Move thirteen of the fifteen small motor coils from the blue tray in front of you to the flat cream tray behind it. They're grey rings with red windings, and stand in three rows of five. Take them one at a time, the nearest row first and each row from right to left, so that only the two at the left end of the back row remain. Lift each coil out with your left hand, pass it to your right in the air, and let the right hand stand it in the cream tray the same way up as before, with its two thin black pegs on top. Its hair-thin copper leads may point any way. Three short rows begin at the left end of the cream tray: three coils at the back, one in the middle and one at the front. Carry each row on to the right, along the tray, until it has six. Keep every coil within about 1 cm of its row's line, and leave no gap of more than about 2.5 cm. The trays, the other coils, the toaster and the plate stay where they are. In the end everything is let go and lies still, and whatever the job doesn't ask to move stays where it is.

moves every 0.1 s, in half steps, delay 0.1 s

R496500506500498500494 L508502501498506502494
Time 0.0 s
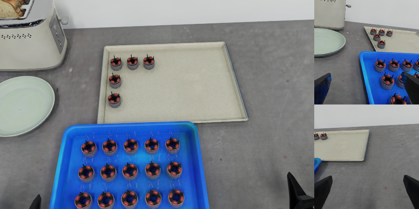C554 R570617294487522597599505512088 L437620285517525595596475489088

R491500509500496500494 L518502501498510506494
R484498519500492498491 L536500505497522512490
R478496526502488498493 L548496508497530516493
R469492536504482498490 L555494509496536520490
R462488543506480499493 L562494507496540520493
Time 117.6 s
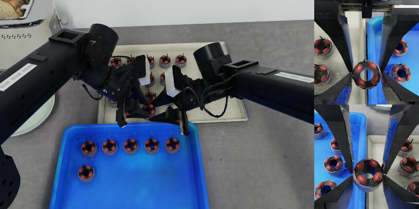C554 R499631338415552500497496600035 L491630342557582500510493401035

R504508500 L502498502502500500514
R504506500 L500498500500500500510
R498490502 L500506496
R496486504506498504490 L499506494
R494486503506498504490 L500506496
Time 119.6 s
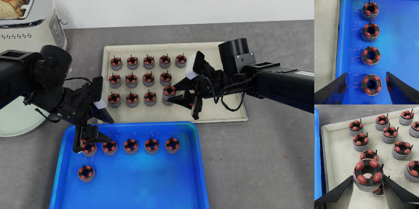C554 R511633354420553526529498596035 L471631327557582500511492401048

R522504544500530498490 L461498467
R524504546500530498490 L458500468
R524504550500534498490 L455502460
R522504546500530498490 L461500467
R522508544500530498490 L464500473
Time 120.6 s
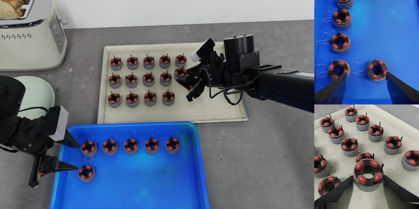C554 R518633369435554553562498578035 L454634313558582501511493401048

R514506525502516498490 L485496485
R514506523500516498490 L487496485
R512506521500514498490 L489496487
R512506519500514498490 L489496489
R512508519500514498490 L489496489502498500500
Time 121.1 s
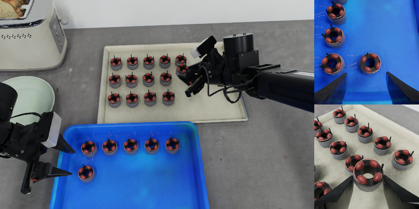C554 R519634373439554558568498574035 L451635310558582501511494401048

R512506519502512498490 L491496487
R509506517502510498490 L495496494
R507504513502508498490 L496496498
R507504511500506498490 L498496500
R505504508 L498496500
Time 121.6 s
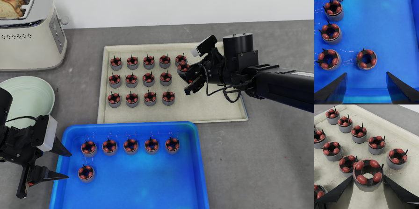C554 R520634374441554560570497571035 L450635308558582501512494401048

R505506506 L498496498
R507508507 L498494500
R505506506 L500496500
R504502504
R502498504
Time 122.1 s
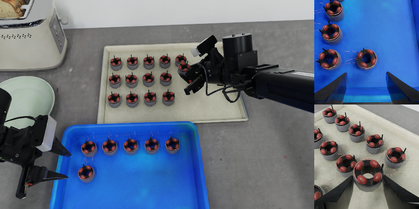C554 R520635375443555561572497570035 L449634308558582502512494401048

hold
hold
hold
hold
R500514500 L510514499
R500528498 L518528499
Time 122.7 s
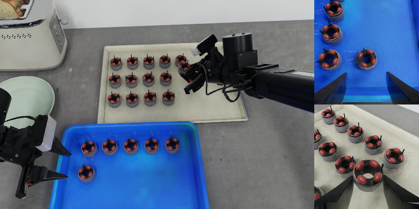C554 R520635375443555561572497569035 L450634308558582502512494401048

R500542498 L528542502
R500546498 L532552505
R500536498 L528546506
R500526500 L520534506
R500512500502500502516 L508518505500498500473
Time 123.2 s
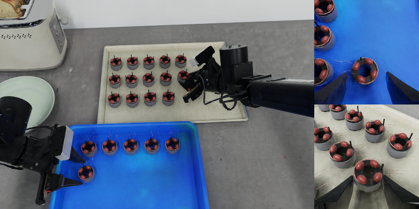C554 R520643375443555561572497569035 L456643308558581502511494401048

R500506500502500500516 L502510502498500500473
R500502500500500500512 L500506502498500500484
R500506496 L500506500498500500487
R500508494 L500506500500500500486
R500508494 L500506500500500500487
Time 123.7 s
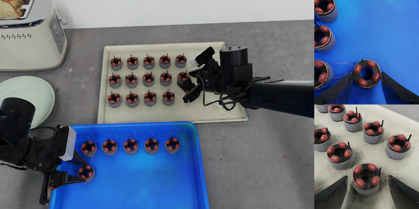C554 R520643376443553562572496569050 L456644308558581502511494401035

R500508494 L500506500
R500504496 L500506500
R500504498 L500506500
R504488494 L500494500
R509472491 L500482500
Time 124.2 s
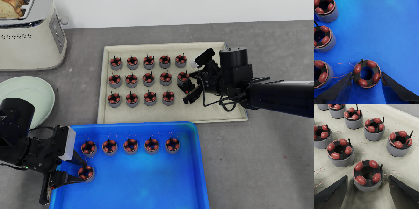C554 R520644375443555562572497569050 L456644308559581502512494401035

R510448477502494500500 L500456500
R509430467504486500500 L502430502
R496444455502474502500 L521428518
R486466451500466500500 L538440529
R485486459500472500500 L532460523
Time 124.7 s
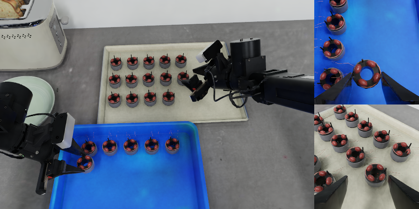C554 R522634368437554556565497576050 L459634311558582502511495401035

R483490458500472500500 L536478531
R478488456502470500500 L545490542
R479488460502472500500 L543492540
R475488458502470502500 L543490542
R472490452502468502500 L546488548
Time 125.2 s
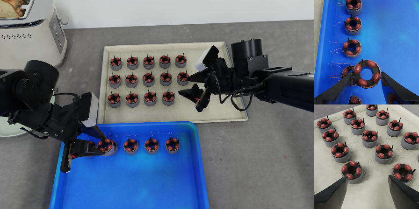C554 R519633360428555541548498588050 L469631320558582501510494401035

R475490458504472502500 L543490542
R474488456504470502500 L543490540
R474490452502466502500 L546490548500500500490
R476490456502470502500 L541492542
R475492458502472502500 L537492533
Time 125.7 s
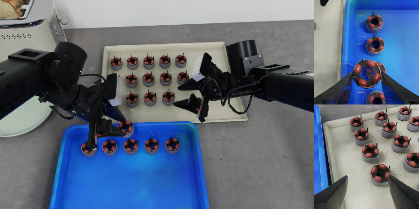C554 R515632351420554525528498596050 L480631331558582501510495401035

R477494458500472500500 L533492533
R479494460500474502500 L532492531
R486498471500482502500 L521492518
R488498475500484502500 L515492515
R488496477500486502500 L515492517
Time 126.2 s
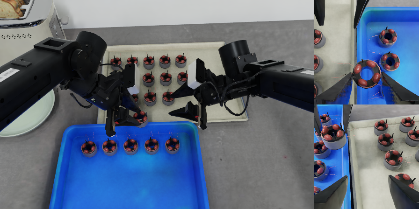C554 R511631344417555512512497599050 L487630337558582501510494401035

R486496477500486502500 L517494515
R488498479500486502500 L515494511
R491496483500488502500 L511494511
R491496483498490502500 L509492513
R491496483498490504500 L509492513
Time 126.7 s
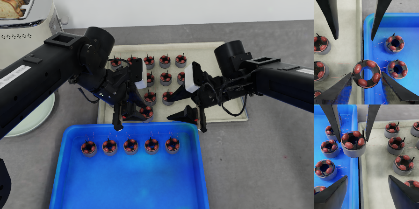C554 R510631341417555505504497600050 L490630341557582501510494401035

R490496481500490504500 L511494511
R493496485500492504500 L507494507
R493496489500494502500 L504494502
R495496494 L500494502
R497496494 L500494502
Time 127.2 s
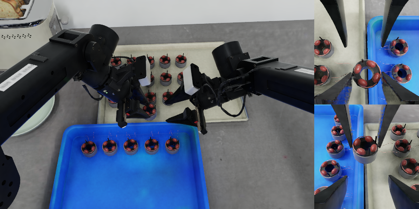C554 R509631340416555502500497600050 L492630342557582500510494401035

R497496494 L500492502
R497496494 L500494502
R496496496 L500494502
R498498498 L500496502
L500496502
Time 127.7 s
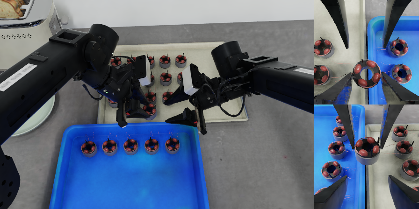C554 R509631339416554501499497600050 L492630342557582500510493401035

hold
hold
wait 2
R490504499
R478506500
R464508501
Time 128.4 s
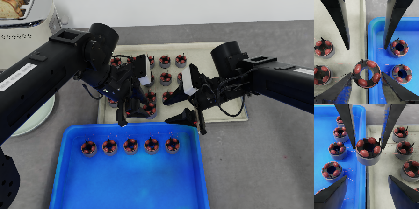C554 R508631339416554500498497600050 L492630342557582501510494401035

R460508501
R470506503
R477504506
R489502507500504498470
R498502506500504498470
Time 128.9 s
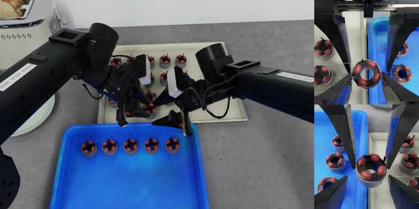C554 R500632338415553499497497600044 L492630342558582501510494401035

R502502504500504498482
R502502502498502498486
R502502502498502498486
R502502502498502498486
hold
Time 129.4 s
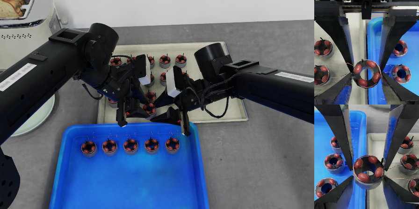C554 R500632338415553500498497600035 L492630342558582500510493401035

hold
L500500500500500500514
L500500500500500500514
L498500500500500500510
R498496500
